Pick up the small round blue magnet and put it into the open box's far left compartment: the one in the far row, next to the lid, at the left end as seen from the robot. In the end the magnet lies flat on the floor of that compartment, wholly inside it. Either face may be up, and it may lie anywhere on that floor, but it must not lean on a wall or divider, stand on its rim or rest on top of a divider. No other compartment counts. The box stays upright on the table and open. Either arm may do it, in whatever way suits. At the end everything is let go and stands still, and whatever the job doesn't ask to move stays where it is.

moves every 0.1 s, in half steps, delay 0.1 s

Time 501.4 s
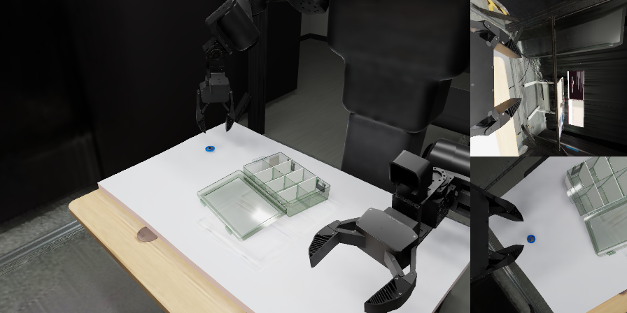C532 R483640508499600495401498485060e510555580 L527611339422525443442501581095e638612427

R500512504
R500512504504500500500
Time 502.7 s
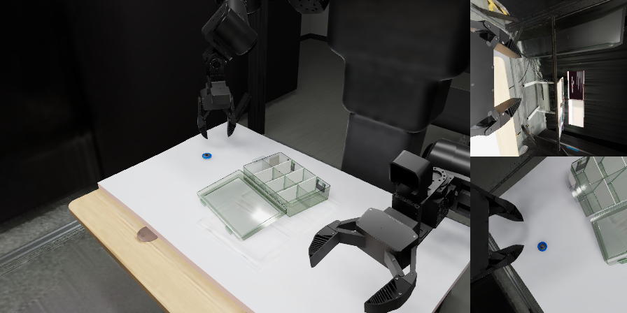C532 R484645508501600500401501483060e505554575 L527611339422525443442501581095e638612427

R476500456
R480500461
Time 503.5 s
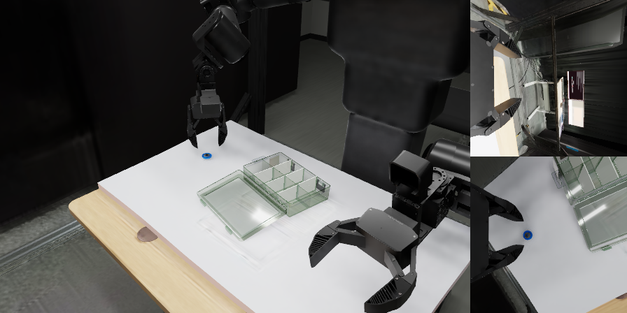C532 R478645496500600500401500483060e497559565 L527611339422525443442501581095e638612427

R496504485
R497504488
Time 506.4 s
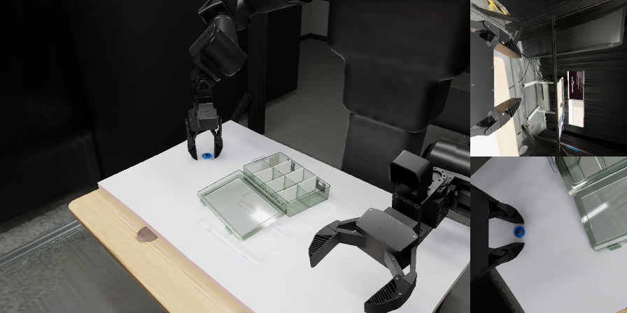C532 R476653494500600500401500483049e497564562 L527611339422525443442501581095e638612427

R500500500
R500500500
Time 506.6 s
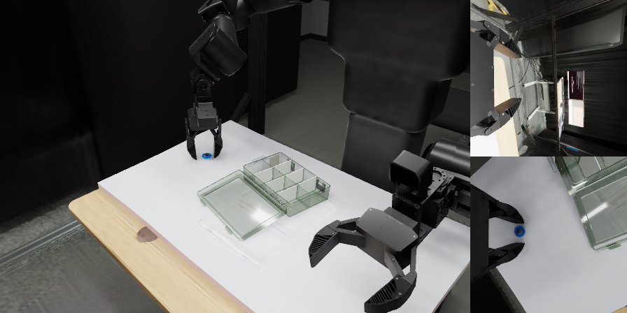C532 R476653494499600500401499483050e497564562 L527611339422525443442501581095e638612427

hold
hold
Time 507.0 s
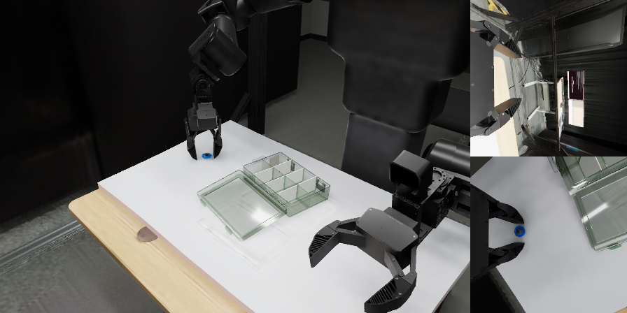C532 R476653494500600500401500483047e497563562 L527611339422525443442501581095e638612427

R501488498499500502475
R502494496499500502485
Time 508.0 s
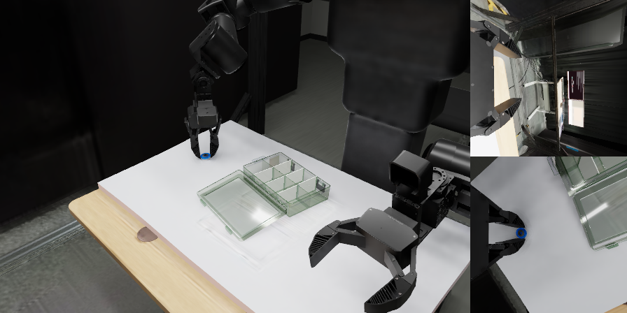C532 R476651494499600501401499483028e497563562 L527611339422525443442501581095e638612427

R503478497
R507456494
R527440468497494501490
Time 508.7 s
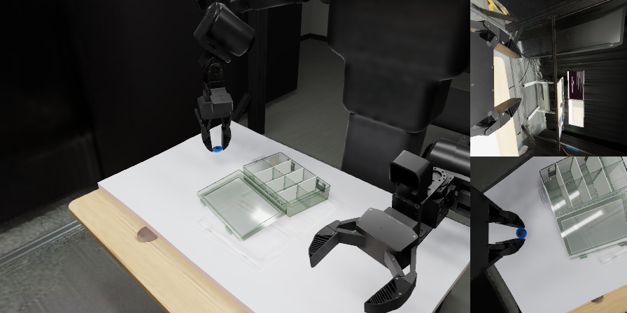C532 R485641486502600499403502477028e491558556 L527611339422525443442501581095e638612427

R550466437502486505490e452446406
R551470433502486505490e461460404
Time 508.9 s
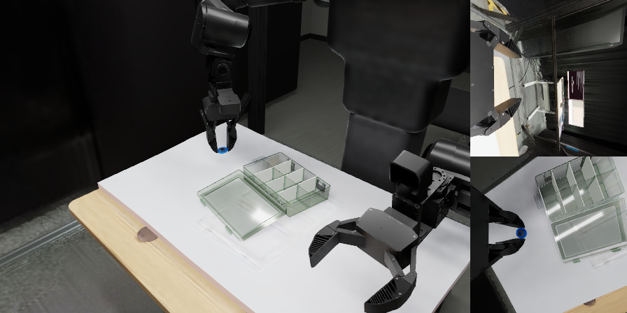C532 R491639481502600500403501474028e486552548 L527611339422525443442501581095e638612427

R546476435500486504490e472476411
R542486444499488502490
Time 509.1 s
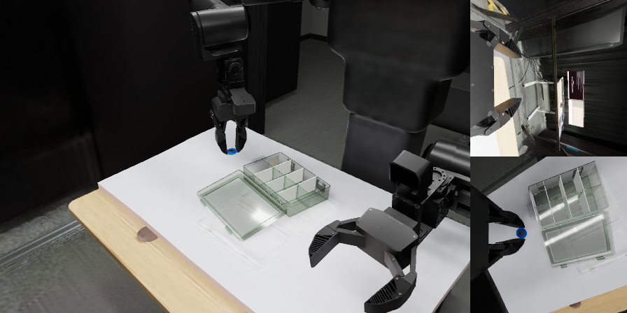C532 R497636474500600500405500469028e482549539 L527611339422525443442501581095e638612427

R544494450500488500490
R549496449500488500490
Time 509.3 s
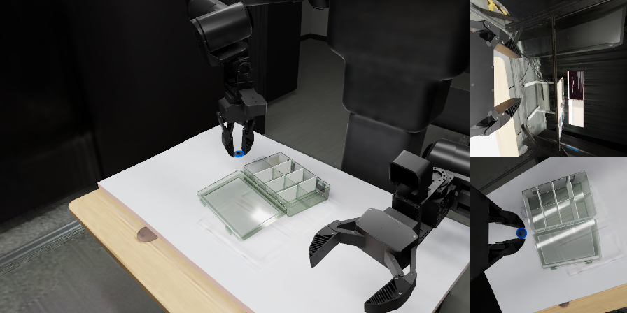C532 R500635470500600499406500466028e481549533 L527611339422525443442501581095e638612427

R547496449499488502490e495484423
R547498449500490500490e495474421
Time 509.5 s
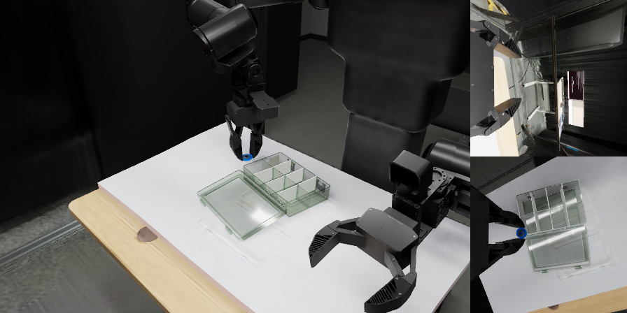C532 R505635465500600499408500462028e481550526 L527611339422525443442501581095e638612427

R544498450501488503490
R546502450501488503490
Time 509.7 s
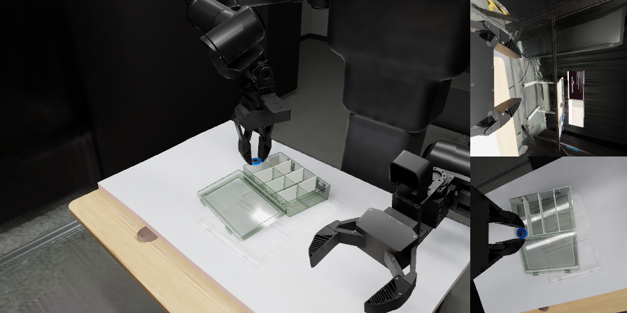C532 R512634458500600499410500457028e480547516 L527611339422525443442501581095e638612427

R549502447500488500490
R547502449500490500490e514472423
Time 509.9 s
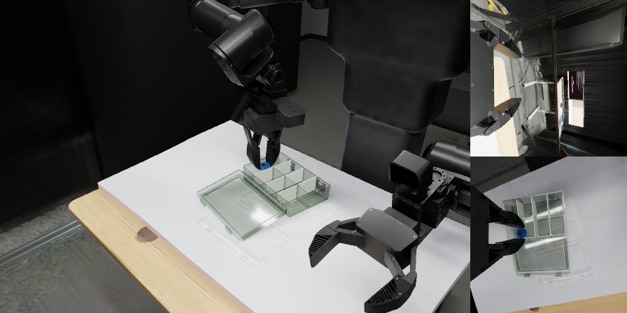C532 R517634453500600499412499453028e481546508 L527611339422525443442501581095e638612427

R546504450500490500490e516464424
R537506460501490503490
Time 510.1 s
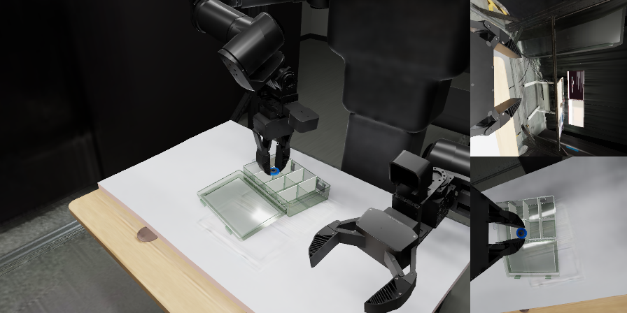C532 R522635447500600499413500450028e483544501 L527611339422525443442501581095e638612427

R530508467502492501490
R525506474500494500490
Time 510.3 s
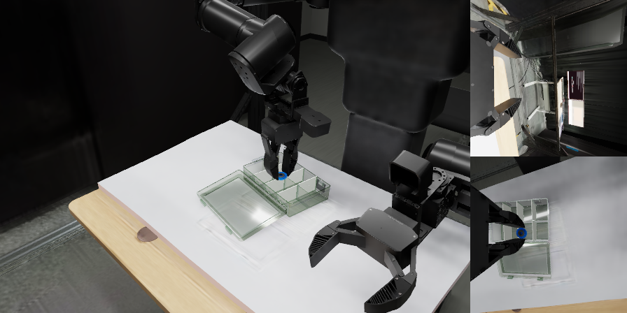C532 R526635443500600499415499447028e484542495 L527611339422525443442501581095e638612427

R520504478500496500490e514474464
R519506482e512468468
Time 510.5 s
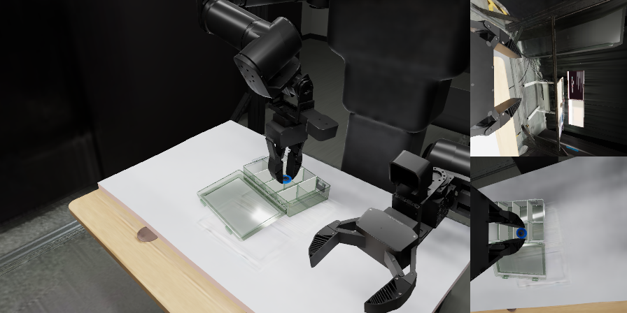C532 R528636441500600499416500446028e486541491 L527611339422525443442501581095e638612427

R508504486
R508504492
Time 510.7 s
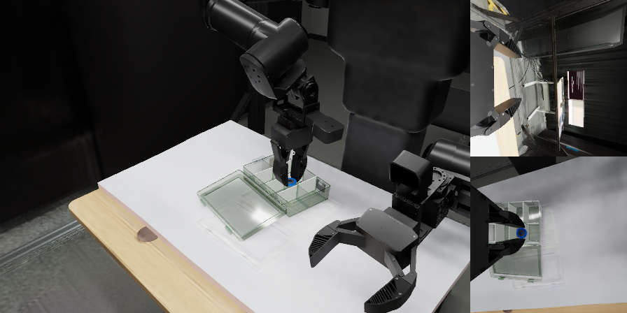C532 R530636439500600499416500445028e487539488 L527611339422525443442501581095e638612427

R509504491
R509504491e510484483
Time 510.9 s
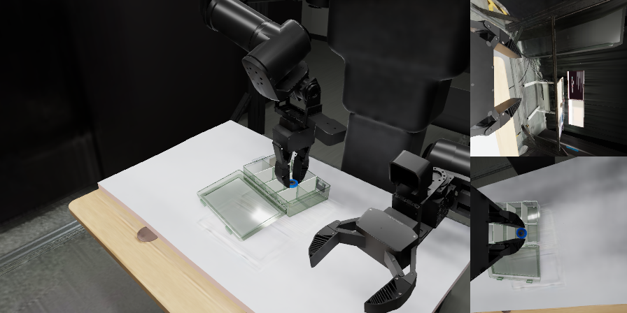C532 R531637438500600499417500445028e488538486 L527611339422525443442501581095e638612427

R510504491500498500490e511480481
R505502493
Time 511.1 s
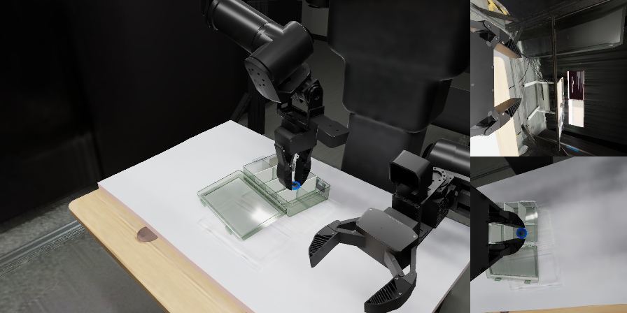C532 R532637437500600499416500445028e489537485 L527611339422525443442501581095e638612427

R504502495
R501502498
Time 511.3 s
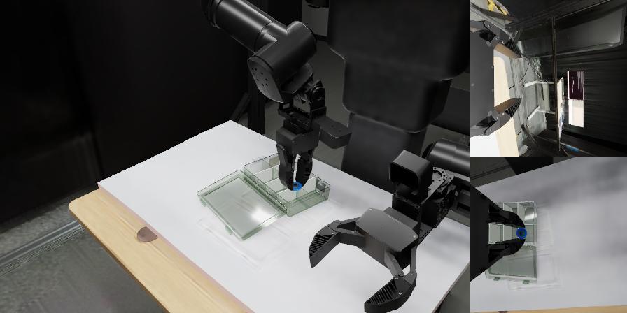C532 R533637436500600499417500444028e490536483 L527611339422525443442501581095e638612427

hold
hold
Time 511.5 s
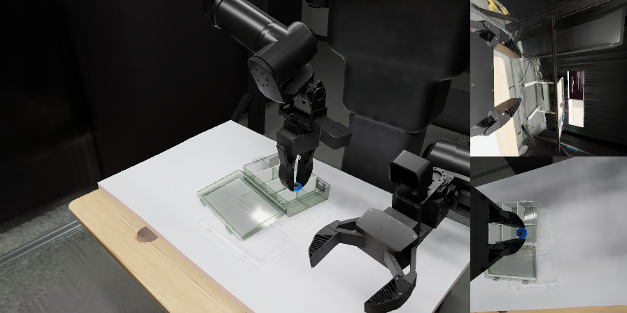C532 R533637436500600499417499444028e490536483 L527611339422525443442501581095e638612427

hold
R499512497
R499522493
R502522495
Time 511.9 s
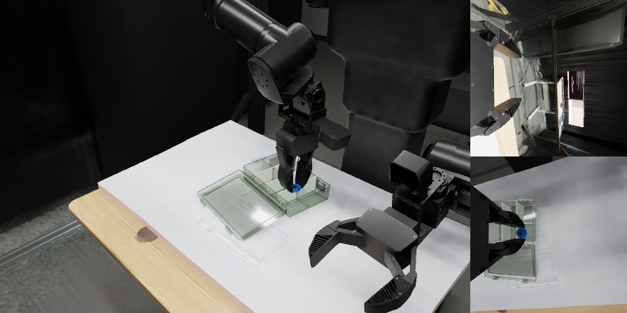C532 R532639435499600499417499444028e490537483 L527611339422525443442501581095e638612427

R503518499
R502516501
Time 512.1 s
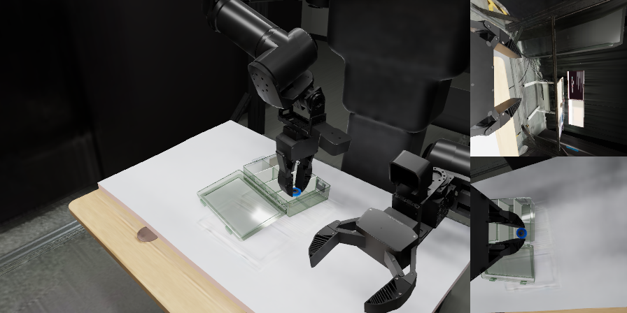C532 R532640435499600499417499444028e490538482 L527611339422525443442501581095e638612427

R503518503
R504518502
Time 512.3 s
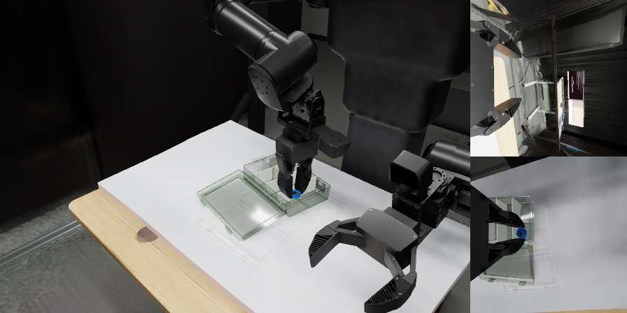C532 R532642434499600499417499444028e490539482 L527611339422525443442501581095e638612427

R504512502
R503510503
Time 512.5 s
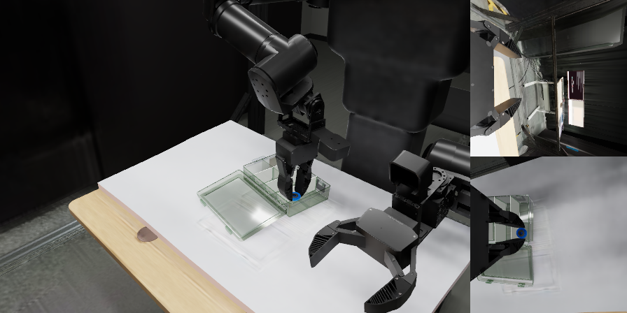C532 R532643434499600499417499444028e491540482 L527611339422525443442501581095e638612427

R503512503
R503510503
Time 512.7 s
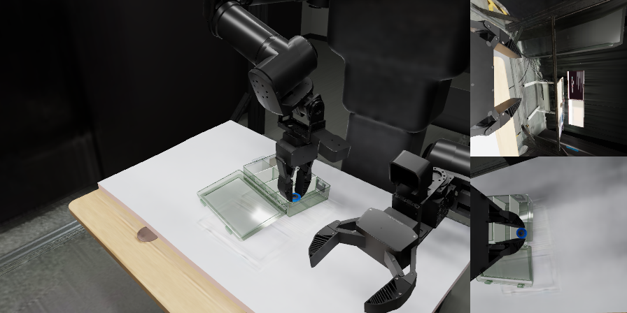C532 R532644434499600499417499444028e491540482 L527611339422525443442501581095e638612427

R502504501
R502502501
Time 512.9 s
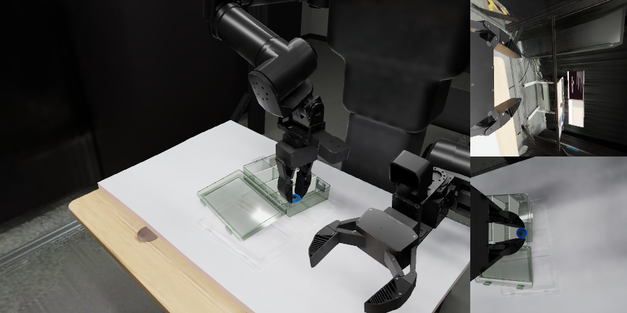C532 R533645435500600499417499444028e491541482 L527611339422525443442501581095e638612427

hold
hold
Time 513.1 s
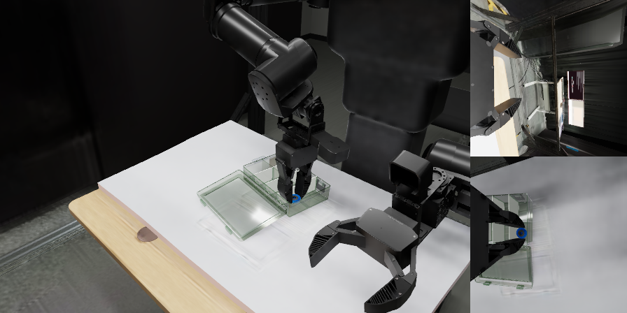C532 R533645435500600499417499444028e491541482 L527611339422525443442501581095e638612427

hold
R504500502500500500514
R505500502
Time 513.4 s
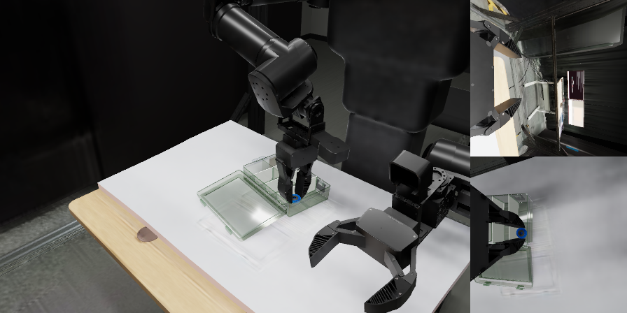C532 R533645435500600499417499444028e491541482 L527611339422525443442501581095e638612427

R505500502
R503500503500500500494
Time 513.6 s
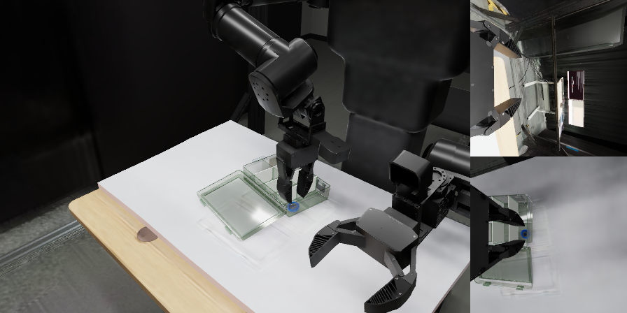C532 R533645435500600499417499444037e491541482 L527611339422525443442501581095e638612427

R501482503500500500492
R501466503500500500493
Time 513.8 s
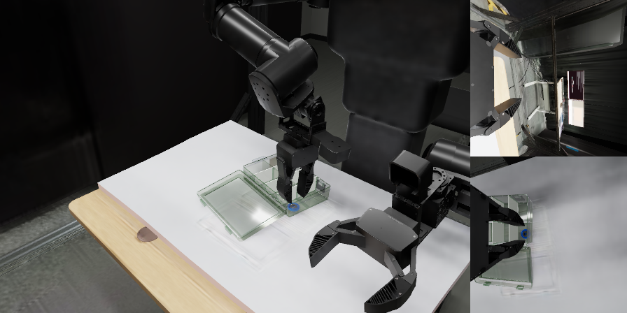C532 R533645435499600499417499444037e491541482 L527611339422525443442501581095e638612427

R497434497500500500510
R495414496500500500512
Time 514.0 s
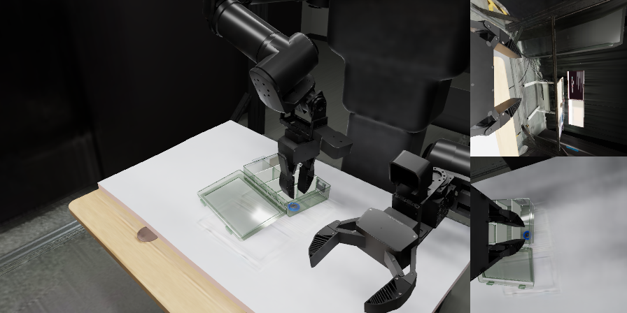C532 R534641436500600500417500444032e490538482 L527611339422525443442501581095e638612427

R494416493497498501538
R494428493497498503532
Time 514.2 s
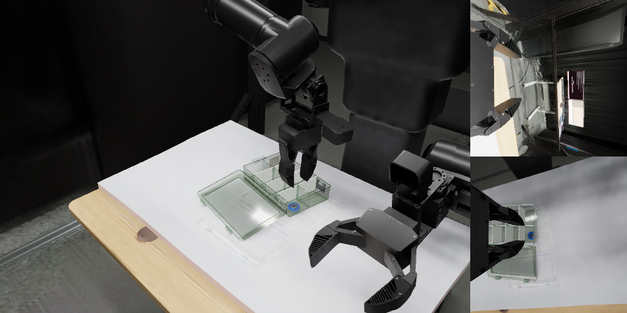C532 R534634436501600501417501445039e490534482 L527611339422525443442501581095e638612427

R497458497497500501523e503458503
R495484496497500501509e502476501
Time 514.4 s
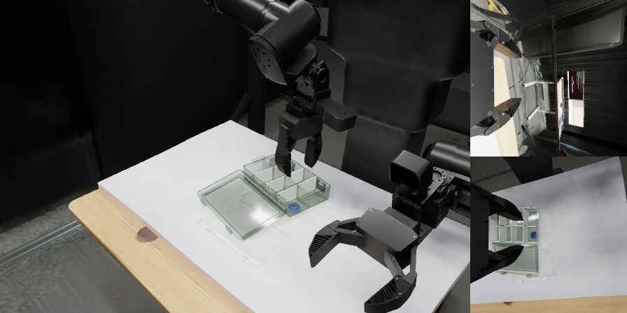C532 R534626435501600500417500444066e490529483 L527611339422525443442501581095e638612427

R495498502
hold
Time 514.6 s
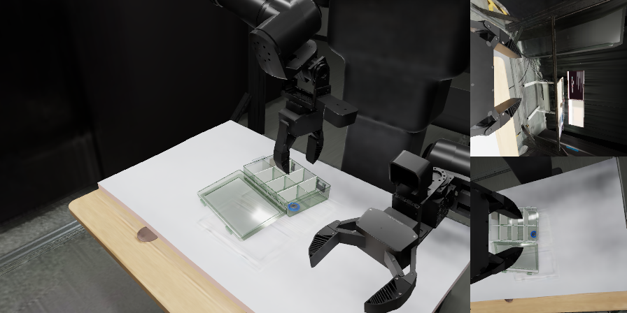C532 R534625435500600499417500444071e490527483 L527611339422525443442501581095e638612427

hold
hold
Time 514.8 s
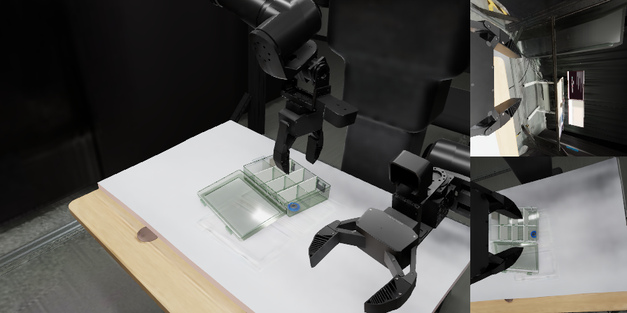C532 R534625435500600499417500444071e490527483 L527611339422525443442501581095e638612427

hold
hold
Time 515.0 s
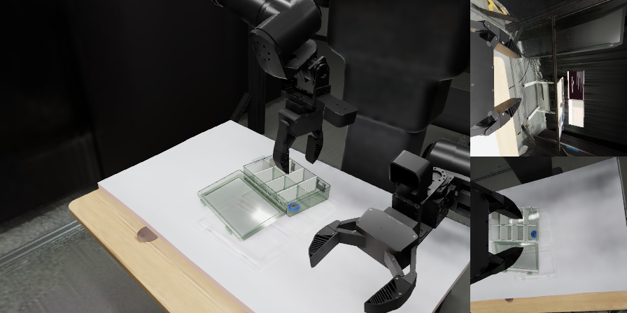C532 R533625435500600499417499444071e490526483 L527611339422525443442501581095e638612427

hold
hold
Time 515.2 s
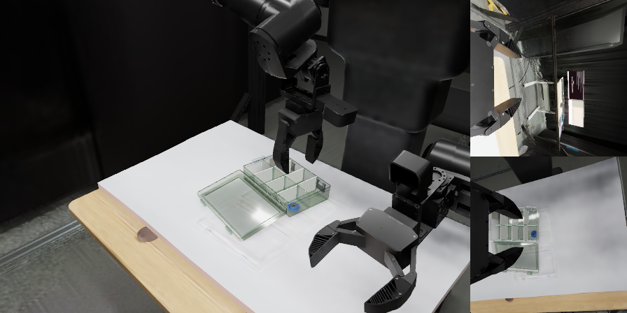C532 R533625435500600499417499444071e490526483 L527611339422525443442501581095e638612427

hold
hold
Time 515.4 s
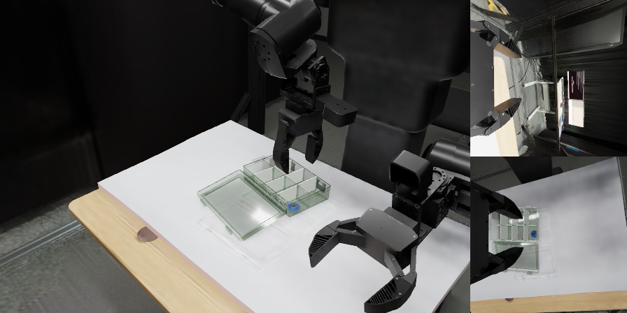C532 R533625435500600499417499444071e490526483 L527611339422525443442501581095e638612427

hold
hold
